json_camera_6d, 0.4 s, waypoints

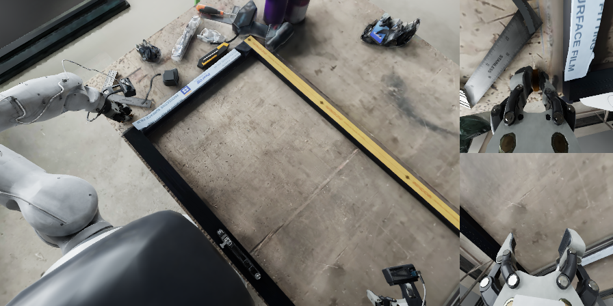R 428 379 724, -6 -8 99, 99 -15 5, 90. L -398 -142 1023, 35 18 92, 54 76 -35, 13. Camera 945, 0 -30 -95
{"right": {"position": [0.428, 0.379, 0.724], "rotation": [-0.143, -0.986, -0.089, 0.988, -0.147, 0.047], "gripper": 0.090}, "left": {"position": [-0.398, -0.142, 1.023], "rotation": [0.763, -0.624, -0.169, 0.544, 0.761, -0.353], "gripper": 0.013}}

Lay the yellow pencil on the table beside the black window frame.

{"right": {"position": [0.428, 0.379, 0.724], "rotation": [-0.143, -0.986, -0.090, 0.988, -0.148, 0.048], "gripper": 0.090}, "left": {"position": [-0.399, -0.142, 1.025], "rotation": [0.765, -0.623, -0.163, 0.544, 0.761, -0.355], "gripper": 0.029}}
